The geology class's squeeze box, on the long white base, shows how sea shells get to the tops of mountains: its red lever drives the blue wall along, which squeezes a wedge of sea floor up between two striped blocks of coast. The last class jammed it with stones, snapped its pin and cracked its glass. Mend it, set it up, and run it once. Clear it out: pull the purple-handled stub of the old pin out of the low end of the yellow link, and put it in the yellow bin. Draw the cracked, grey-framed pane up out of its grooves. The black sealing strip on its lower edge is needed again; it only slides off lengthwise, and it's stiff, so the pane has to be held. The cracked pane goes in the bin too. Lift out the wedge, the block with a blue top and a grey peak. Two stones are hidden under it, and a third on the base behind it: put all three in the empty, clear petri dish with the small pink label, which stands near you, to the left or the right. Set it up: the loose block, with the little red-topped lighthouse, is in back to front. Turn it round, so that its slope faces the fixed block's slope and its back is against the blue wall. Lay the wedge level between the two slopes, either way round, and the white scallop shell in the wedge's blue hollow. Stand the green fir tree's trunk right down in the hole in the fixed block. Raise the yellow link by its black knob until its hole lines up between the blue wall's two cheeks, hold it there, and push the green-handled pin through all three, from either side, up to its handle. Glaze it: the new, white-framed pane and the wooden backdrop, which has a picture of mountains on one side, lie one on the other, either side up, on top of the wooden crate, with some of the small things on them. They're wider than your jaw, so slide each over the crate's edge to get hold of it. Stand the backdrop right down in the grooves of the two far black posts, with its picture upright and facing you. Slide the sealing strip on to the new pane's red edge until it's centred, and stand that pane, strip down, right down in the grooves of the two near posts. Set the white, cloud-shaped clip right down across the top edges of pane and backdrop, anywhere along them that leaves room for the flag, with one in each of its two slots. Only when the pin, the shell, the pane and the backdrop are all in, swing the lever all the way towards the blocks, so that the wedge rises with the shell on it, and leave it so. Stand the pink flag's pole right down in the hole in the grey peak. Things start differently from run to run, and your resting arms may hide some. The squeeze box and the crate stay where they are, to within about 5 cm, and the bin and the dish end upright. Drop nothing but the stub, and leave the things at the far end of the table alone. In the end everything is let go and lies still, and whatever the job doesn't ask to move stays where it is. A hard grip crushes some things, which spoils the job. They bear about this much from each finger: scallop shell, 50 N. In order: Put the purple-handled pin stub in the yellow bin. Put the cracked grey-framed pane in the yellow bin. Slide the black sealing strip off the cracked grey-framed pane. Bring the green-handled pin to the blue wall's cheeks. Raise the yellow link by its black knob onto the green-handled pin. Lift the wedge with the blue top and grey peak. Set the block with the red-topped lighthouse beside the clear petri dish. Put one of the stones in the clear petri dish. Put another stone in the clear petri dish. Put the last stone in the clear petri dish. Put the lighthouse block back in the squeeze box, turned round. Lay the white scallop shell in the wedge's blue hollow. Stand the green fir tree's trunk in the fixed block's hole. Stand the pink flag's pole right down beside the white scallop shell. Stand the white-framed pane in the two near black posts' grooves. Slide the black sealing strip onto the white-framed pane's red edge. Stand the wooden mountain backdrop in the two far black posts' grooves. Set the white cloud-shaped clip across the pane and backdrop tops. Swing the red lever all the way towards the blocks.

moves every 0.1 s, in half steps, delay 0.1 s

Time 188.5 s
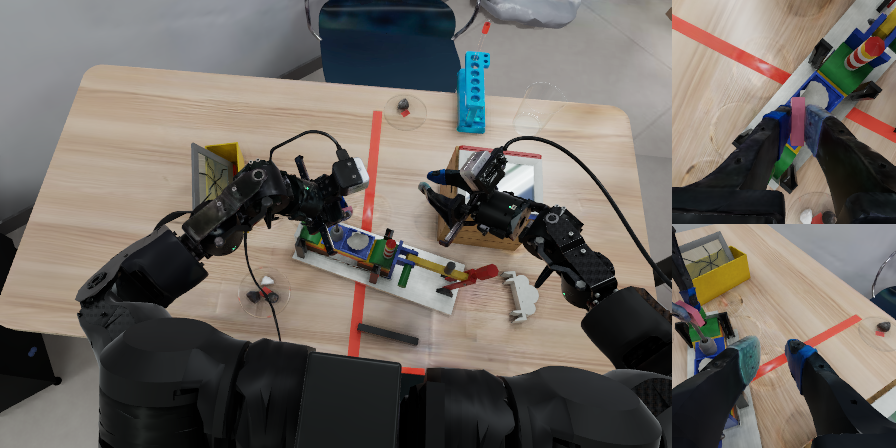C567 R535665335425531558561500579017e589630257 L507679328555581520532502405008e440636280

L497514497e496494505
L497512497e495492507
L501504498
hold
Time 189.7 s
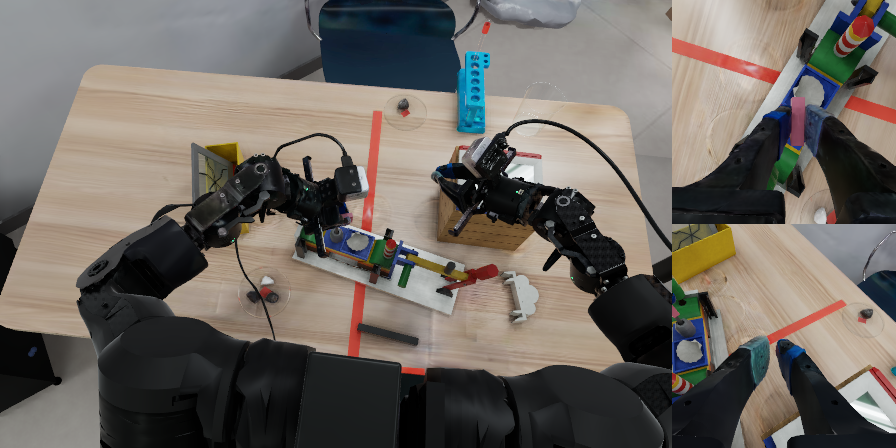C567 R541665339432546557561493579005e590627260 L507682327557581510516501401009e439634283

R540506531493500461500e503472533 L491490501501500503511e483472513
R540508531492500463500e499470538 L477478504
R546508532493500461500 L474458495
R542508530493500461500 L476446483502504505500
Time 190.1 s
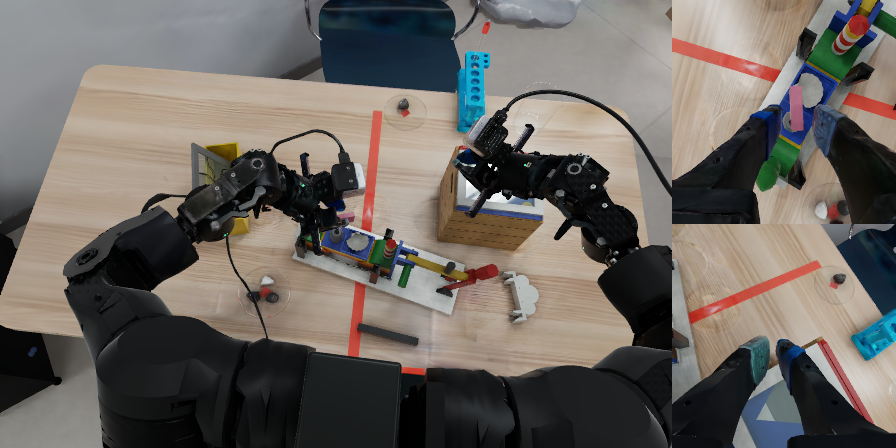C567 R550667346448566554558481579005e590622266 L506679326557582509515500401021e437630284

R540508531491500461500 L492460463504510512509
R540508531490500462500 L513480445505514517509
R535506527493500468500 L526512435500518517500e510500512
R532506522493502472500 L530532441500518519500e522510515
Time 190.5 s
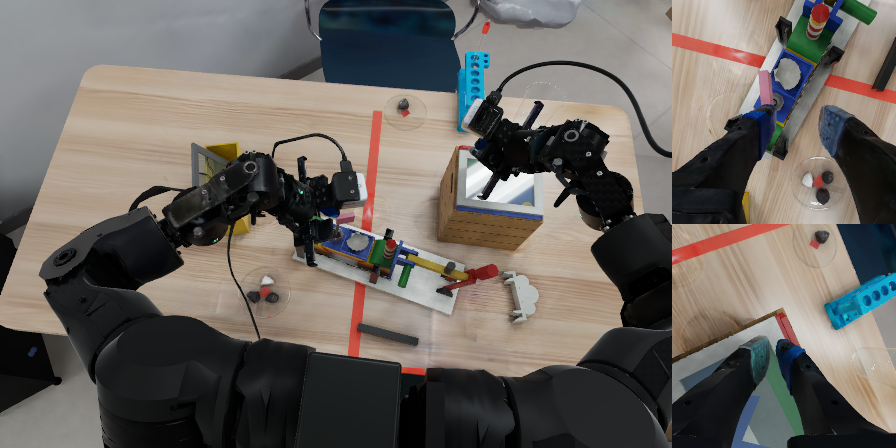C567 R559668352467580550552471580005e587619273 L504673318550587507510502401030e434628284

R529508519495500473500 L531540445501518520500
R527506520495500473500 L533540444502518518500
R527506520492500474500 L529546443500518517500
R527506520492500474500 L530548441498518516500
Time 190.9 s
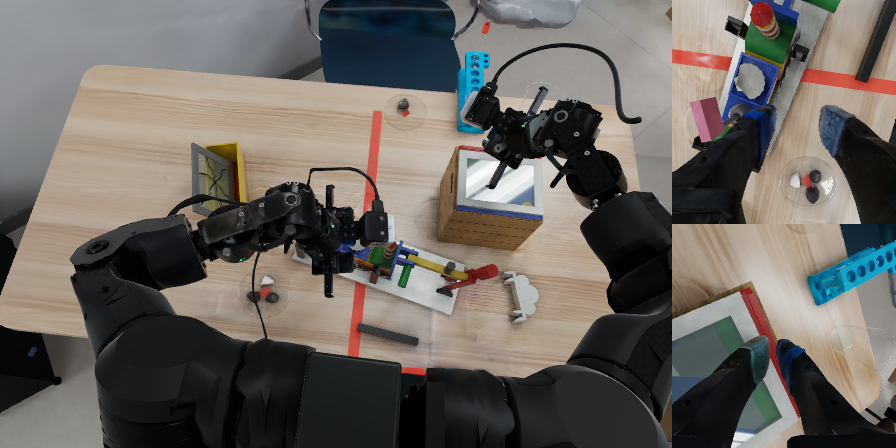C567 R565670356483587547547465581005e583617279 L510681308538593504498505400030e440631286

R527508518494500475500 L527548444500516519500
R525510518496500477500 L526550446499514521500e553548483
R522512516495500479500 L526550446500514519500e554550475
R512508509496500488500 L518530462497508509500
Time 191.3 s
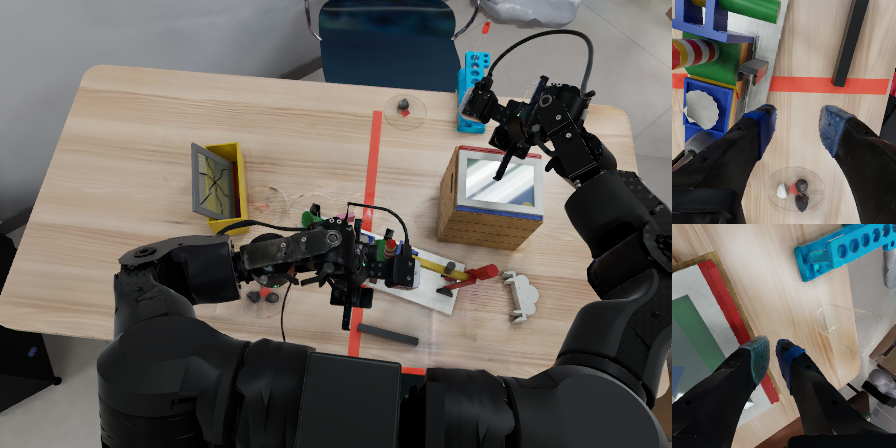C567 R571671359499590543541461582005e578616284 L515691298525597501486505401030e449638286

R503510503498500495500 L513526469497508509500
R506516502498500495500 L513528471500510513500
R501516503 L517528464498510510500
R499514502499500496500 L512524472501508509500e529526472
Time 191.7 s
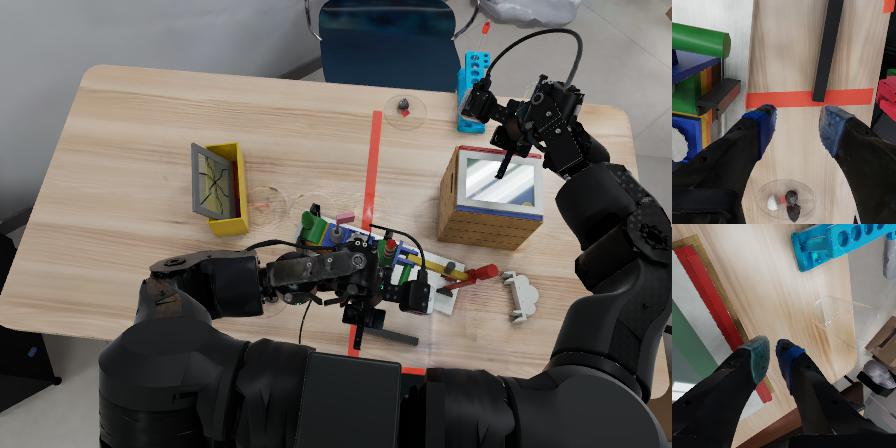C567 R572673361503591542539460583005e575616286 L519696292518598499480503402030e455642284

R502512501 L508520479501506509500e524526468
R500510500 L510514478496502505500
R498510499 L507510486499502504500
R496510499 L506508489501504504500
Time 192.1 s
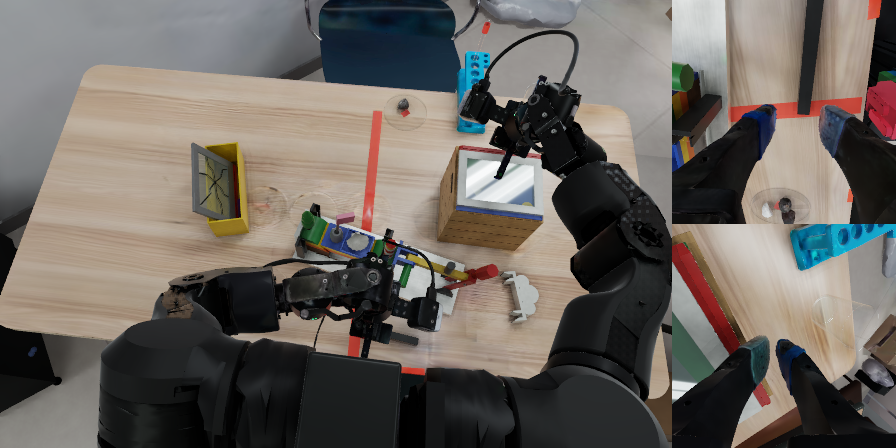C567 R573674361505590542539459583005e574616287 L520700288513599499476502403030e460646280

R496510499 L507510488
R497510497 L507510486501504504500
R497510497 L505512485501504504500e515512482
R499508497 L505508487e511512481
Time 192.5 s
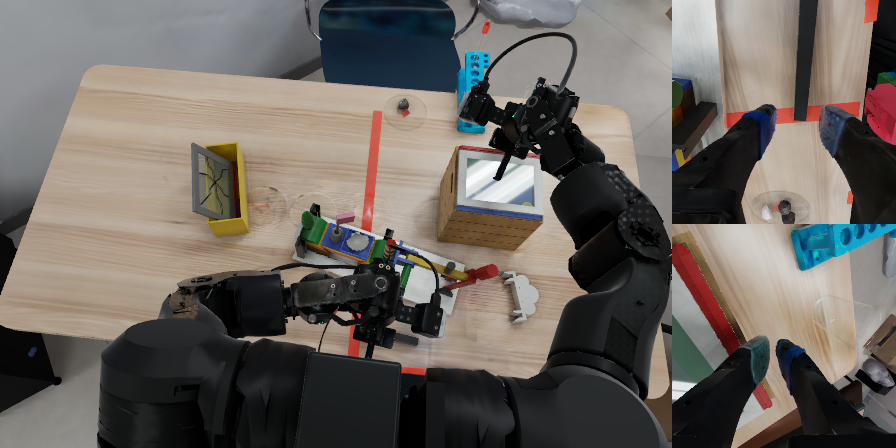C567 R573675361505591542539459583005e574616287 L521702286511599499474502403030e462646279

R498506499 L501504492
R498504499e494510500
R496504499
R489502500
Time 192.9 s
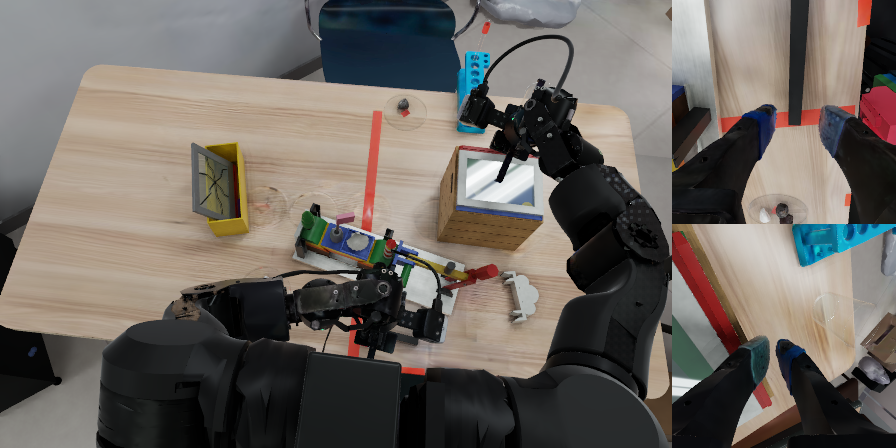C567 R574676361506591542538459583005e574617286 L522702285510599499474501404030e463647278

R495498502
R497498501
hold
hold
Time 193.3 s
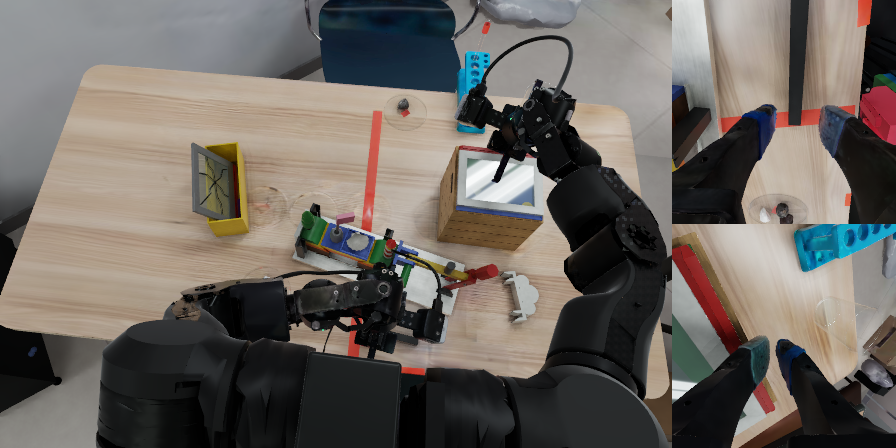C567 R572676361504590542538459583005e574617286 L522702285510599499473501404030e463648277

hold
hold
hold
R501502498499500497500
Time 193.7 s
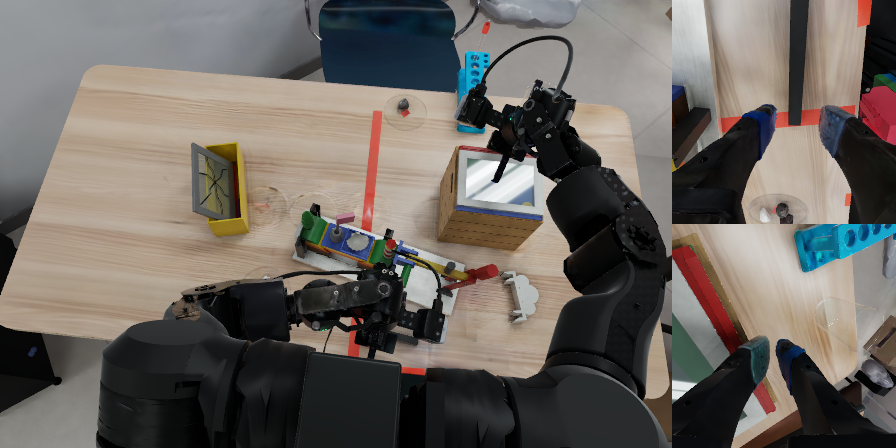C567 R572676361505591542538459583005e574618286 L522702285510599499473501404030e463648277

R501502496
R498502493498498499500
R495504492
R498502487496500501500
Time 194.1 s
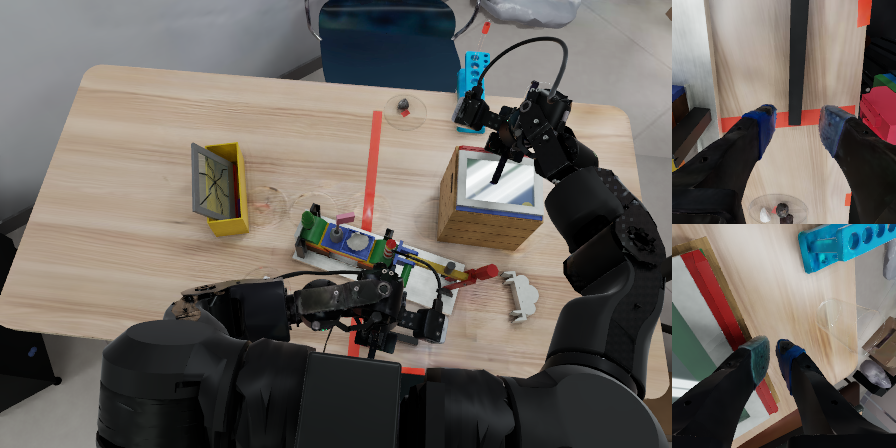C567 R571677360505591542536460584005e574618286 L522702285510599499473501404030e463648277

R500504481493502502500
R500504477491500501500
R501506475492500499500
R501506475492498497500
